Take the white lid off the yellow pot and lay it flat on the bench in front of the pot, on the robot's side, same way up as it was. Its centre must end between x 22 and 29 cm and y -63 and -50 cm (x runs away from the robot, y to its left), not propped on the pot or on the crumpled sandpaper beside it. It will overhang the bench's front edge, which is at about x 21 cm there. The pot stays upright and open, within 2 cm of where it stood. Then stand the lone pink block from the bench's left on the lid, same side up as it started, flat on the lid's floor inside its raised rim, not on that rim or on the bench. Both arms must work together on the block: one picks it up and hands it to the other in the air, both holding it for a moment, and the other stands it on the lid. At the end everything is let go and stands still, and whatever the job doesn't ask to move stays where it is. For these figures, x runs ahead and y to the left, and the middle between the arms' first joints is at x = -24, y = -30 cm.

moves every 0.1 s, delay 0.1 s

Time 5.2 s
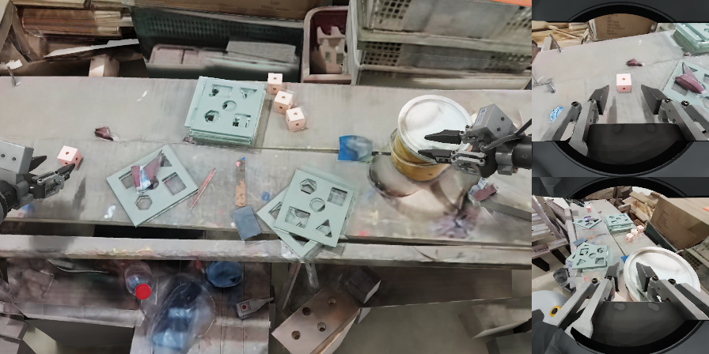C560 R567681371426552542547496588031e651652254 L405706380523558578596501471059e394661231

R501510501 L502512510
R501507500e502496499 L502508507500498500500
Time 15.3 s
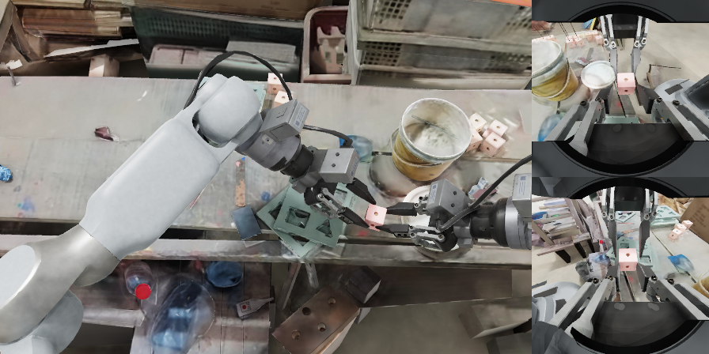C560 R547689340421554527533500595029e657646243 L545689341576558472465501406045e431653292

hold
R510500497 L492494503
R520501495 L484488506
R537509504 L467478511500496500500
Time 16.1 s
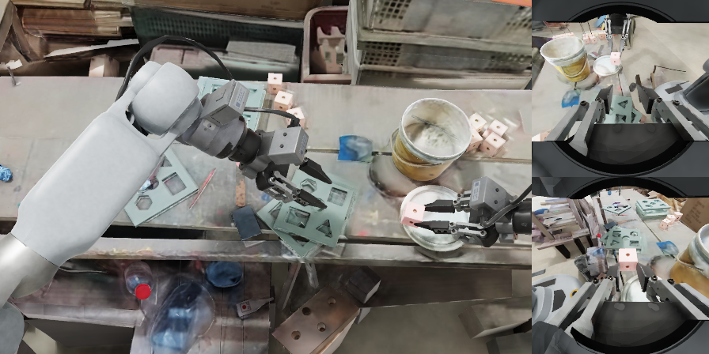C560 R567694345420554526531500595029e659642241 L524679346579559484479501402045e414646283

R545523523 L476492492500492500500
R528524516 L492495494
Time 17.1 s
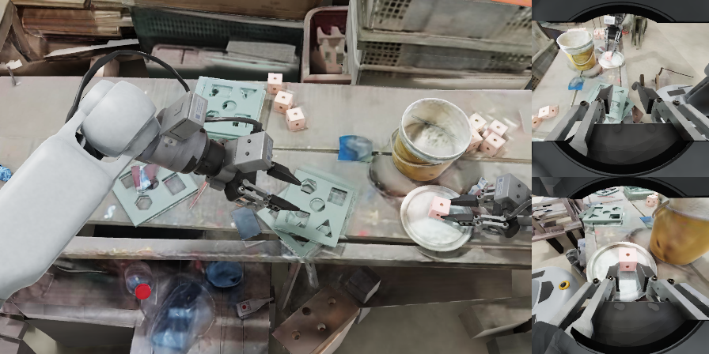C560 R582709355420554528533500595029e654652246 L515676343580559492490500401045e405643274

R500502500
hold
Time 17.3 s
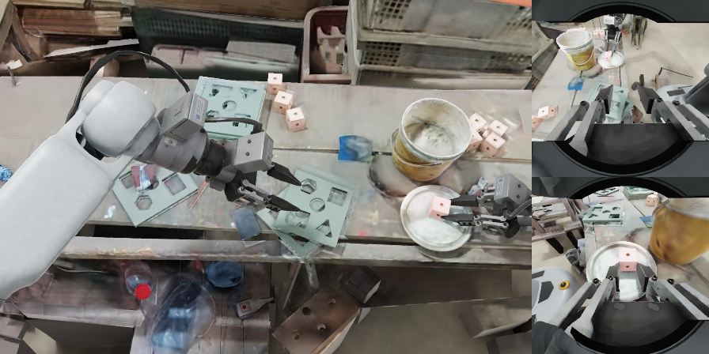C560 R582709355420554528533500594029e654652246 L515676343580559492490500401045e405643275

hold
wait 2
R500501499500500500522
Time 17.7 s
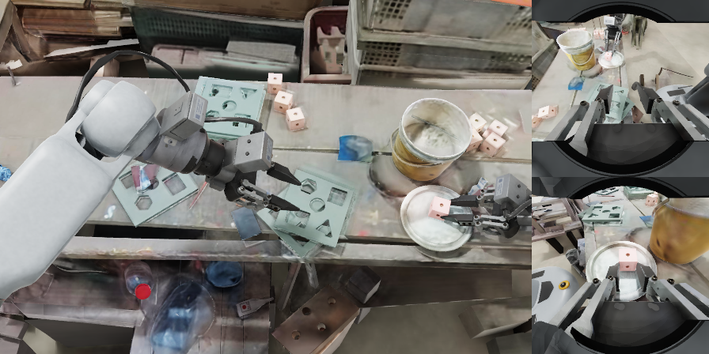C560 R582709355421554528533500594029e654652246 L515676343580559492490500401045e404643275

R500500499500500500522
R500500500500500500518
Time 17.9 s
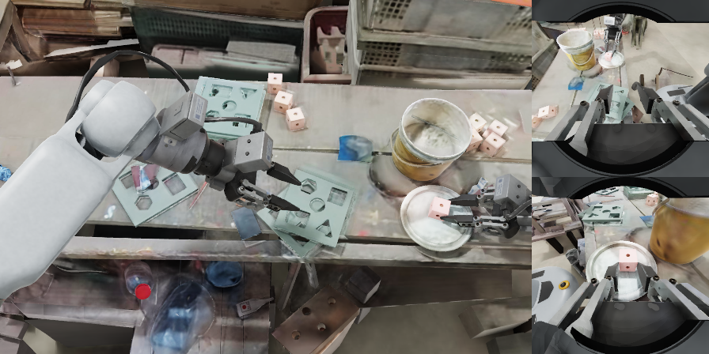C560 R582710354420554527533500595046e654652246 L515676344580559492490500401045e404643275

R500500500500500500505
R500500500
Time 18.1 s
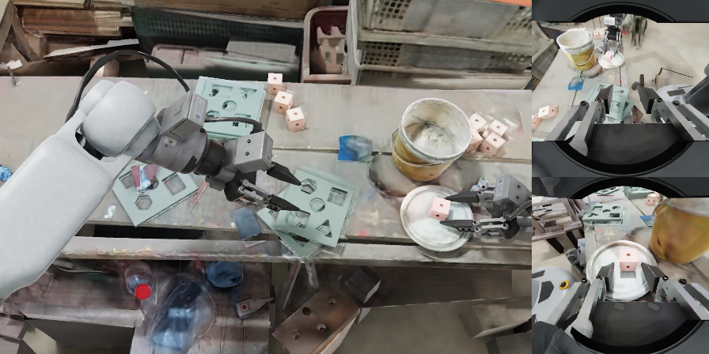C560 R582710354420554527533500595050e654652246 L515676344580559492490500401045e404643275

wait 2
R505493498
R511486496
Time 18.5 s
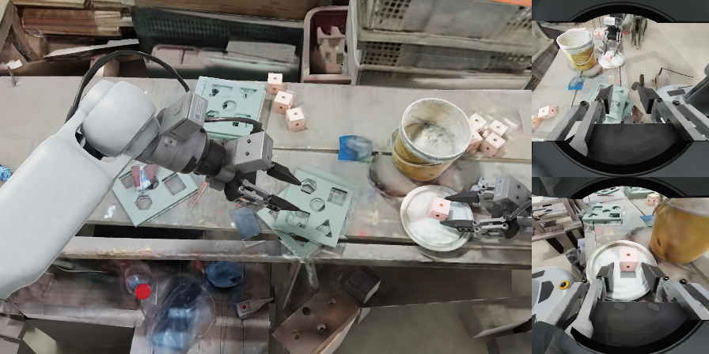C560 R582709354420554527533500595050e654652246 L515676344580559492490500401045e404643275

R519472490
R523463484
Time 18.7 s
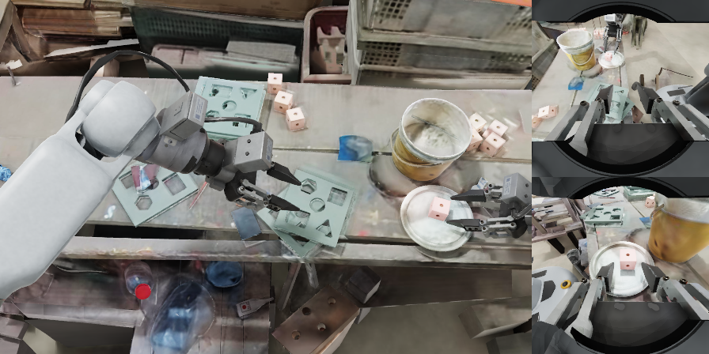C560 R585706353420554527533501594050e655648244 L515676344580559492490500401045e404643275

R521460479500500499508
R514462476500500499508
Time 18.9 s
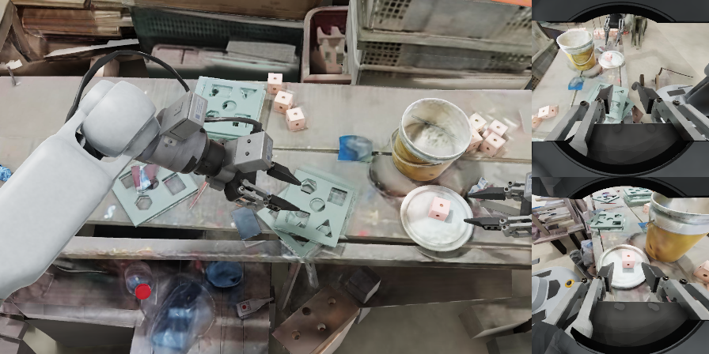C560 R591696349420554528533501594052e660638240 L515676344580559492490500401045e404643275

R508472480500499499508
R505481484
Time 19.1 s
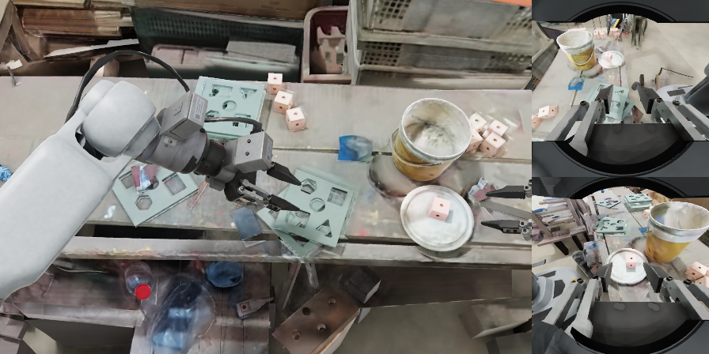C560 R593689345421554528533500594058e662629237 L515676344580559492490500401045e404643275

R502492491
R500498497
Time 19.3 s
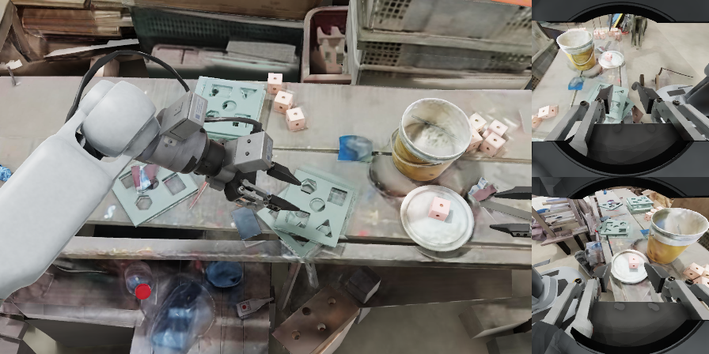C560 R594687343421554527533501594059e663625236 L515676344580559492490500401045e404643275

hold
hold
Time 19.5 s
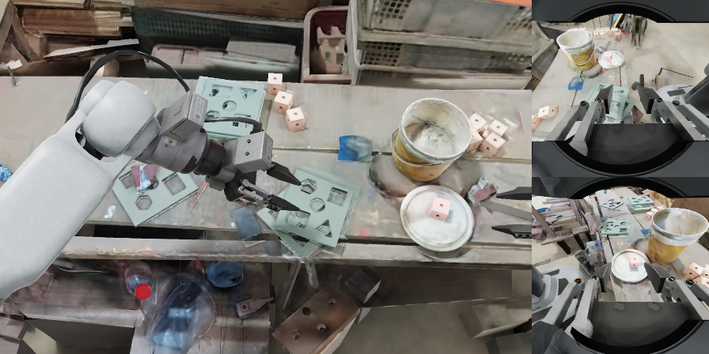C560 R594687343421555527533501594060e663623236 L515676344580559492490500401045e404643275

hold
hold
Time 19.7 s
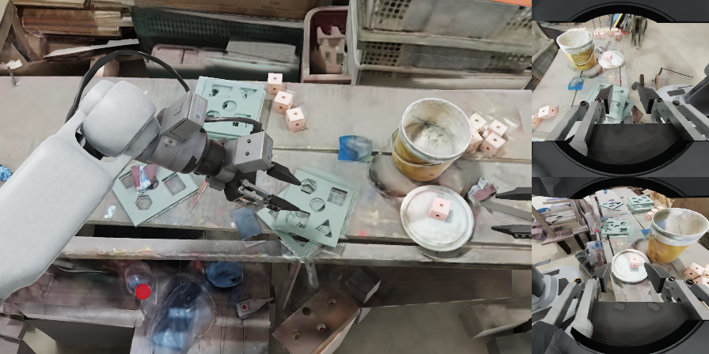C560 R594687343421555527533501594060e663623236 L515676344580559492490500401045e404643275

hold
hold
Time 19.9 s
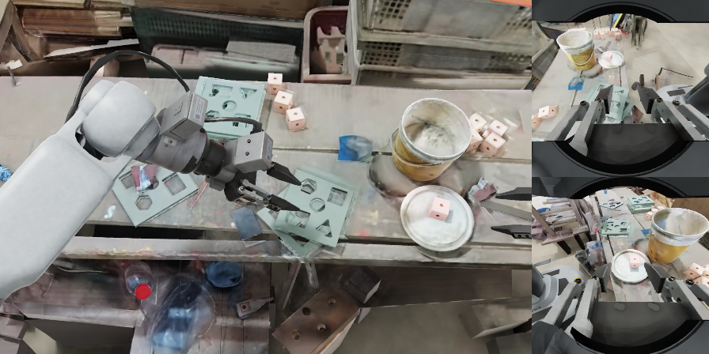C560 R594687343421555527533501595060e663623236 L515676344580559492490500401045e404643275

hold
hold
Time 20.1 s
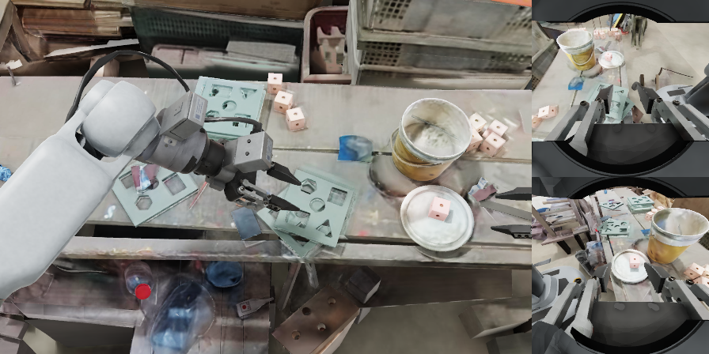C560 R594687343421555527533501595060e663623236 L515676344580559492490500401045e404643275

hold
hold
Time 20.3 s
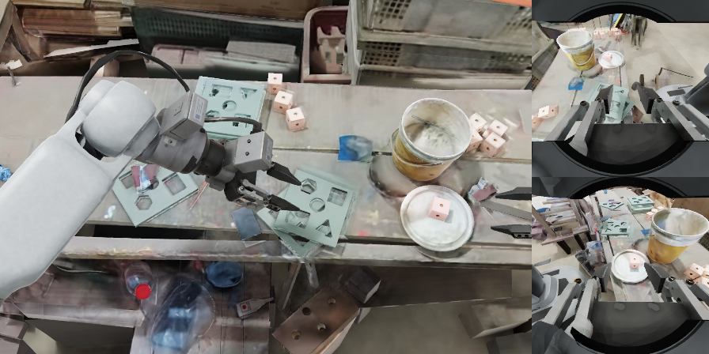C560 R594687343421555527533501595060e663623236 L515676344580559492490500401045e404643275

hold
hold
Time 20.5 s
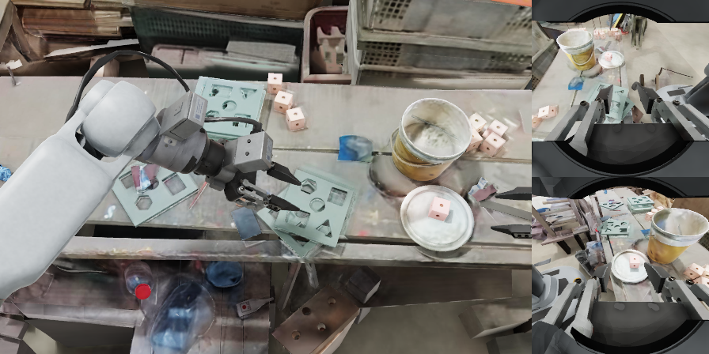C560 R594687343421555527533501595060e663623236 L515676344580559492490500401045e404643275

hold
hold
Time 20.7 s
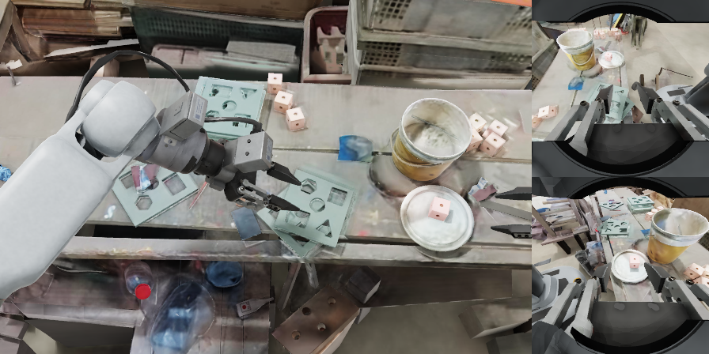C560 R594687343421555527533501595060e663623236 L515676344580559492490500401045e404643275

done
